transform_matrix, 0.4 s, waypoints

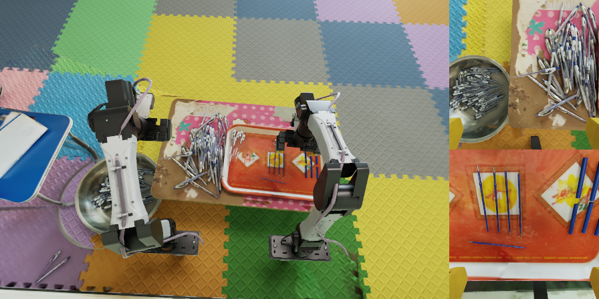R 313 -207 142, -2 1 -100, -6 -100 -1, 93. L 273 274 317, 48 -1 -88, -1 -100 1, 94. Camera -132 35 984, 46 1 -89, 4 -100 1
right matrix: 0.998 -0.062 -0.021 0.313 -0.062 -0.998 0.009 -0.207 -0.021 -0.007 -1.000 0.142; gripper: 0.093
left matrix: 0.877 -0.010 0.481 0.273 -0.003 -1.000 -0.015 0.274 0.481 0.011 -0.877 0.317; gripper: 0.094

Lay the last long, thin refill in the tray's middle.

right matrix: 0.998 -0.065 -0.010 0.313 -0.065 -0.998 0.008 -0.208 -0.010 -0.007 -1.000 0.145; gripper: 0.094
left matrix: 0.876 -0.012 0.481 0.274 -0.005 -1.000 -0.014 0.274 0.482 0.010 -0.876 0.317
